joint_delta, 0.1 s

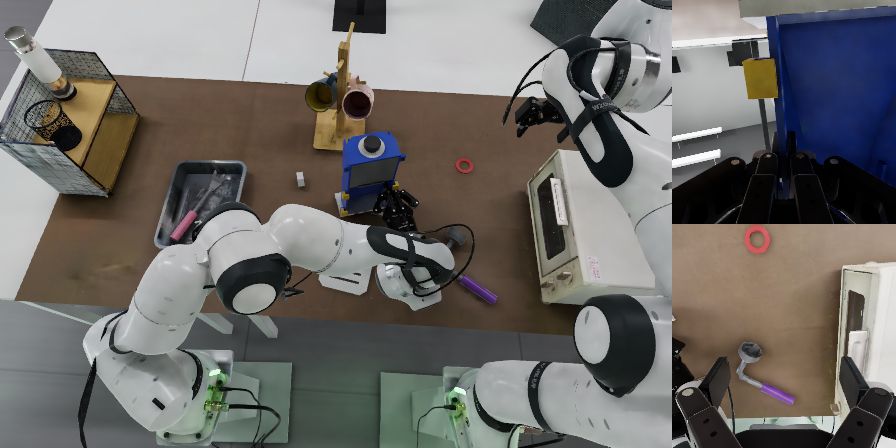R joints 0 -6 -3 -103 2 98 2, 534 -420 319, 2 4 -100, -9 -100 -4, 87. L joints -42 46 -32 -101 114 78 47, 516 -107 108, 96 29 3, -29 95 8, 7. Camera -40 12 1045, 41 1 -91, 6 -100 1

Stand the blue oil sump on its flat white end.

R500500500500500500500501 L495513503513504498496494
